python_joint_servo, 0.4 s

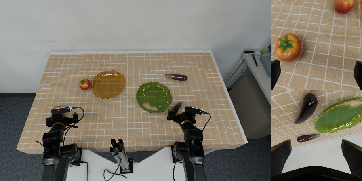R joints -5 27 -16 7 34 5, 188 -293 151, 76 2 -65, 15 97 19, 95. L joints 12 28 -17 2 33 1, 186 339 149, 72 18 -67, 18 -98 -8, 102. Camera -157 -43 954, 53 -2 -85, -3 -100 0
right.servo_j([-0.089, 0.476, -0.287, 0.127, 0.599, 0.092])
right.gripper.move(0.095)
left.servo_j([0.205, 0.496, -0.293, 0.027, 0.580, 0.023])
left.gripper.move(0.102)

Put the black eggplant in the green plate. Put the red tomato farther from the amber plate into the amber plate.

right.servo_j([0.015, 0.946, -0.557, -0.065, 0.786, 0.616])
right.gripper.move(0.075)
left.servo_j([0.499, 0.994, -0.571, -0.062, 0.668, 0.083])
